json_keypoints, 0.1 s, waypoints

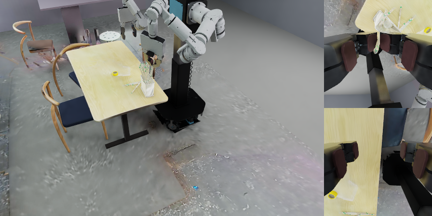R 353 -433 169, -1 0 -100, -100 -2 1, 101. L 456 368 321, -15 -34 -93, 57 -80 20, 15. Camera 1020 1642 1186, -33 -66 -67, -90 44 0
{"right": {"points": [354.1, -433.3, 288.9, 413.4, -431.7, 168.3, 292.5, -434.0, 169.5]}, "left": {"points": [474.4, 408.7, 432.7, 466.2, 353.8, 324.8, 446.5, 381.6, 317.8]}}

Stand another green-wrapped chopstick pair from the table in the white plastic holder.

{"right": {"points": [354.0, -433.3, 288.8, 413.3, -431.6, 168.2, 292.3, -434.0, 169.4]}, "left": {"points": [474.4, 408.6, 422.7, 466.0, 353.9, 314.8, 446.6, 381.4, 307.8]}}
